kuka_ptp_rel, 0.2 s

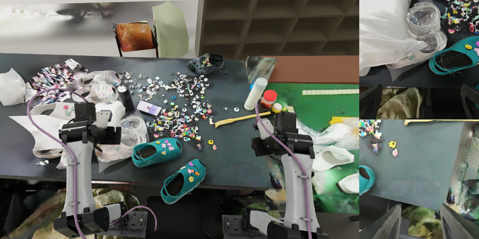R joints -6 72 86 -79 -6 -20, 264 -290 300, 42 5 -91, 25 -97 6, 44. L joints 13 75 91 -79 5 11, 275 325 313, 44 1 -90, 1 -100 -1, 90. Camera -93 17 1007, 55 2 -83, 4 -100 0

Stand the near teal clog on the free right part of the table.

R: PTP_REL {A1 4.91, A2 -1.05, A3 -2.29, A4 -0.15, A5 0.57, A6 -3.42}
R: GRIP(42.7)
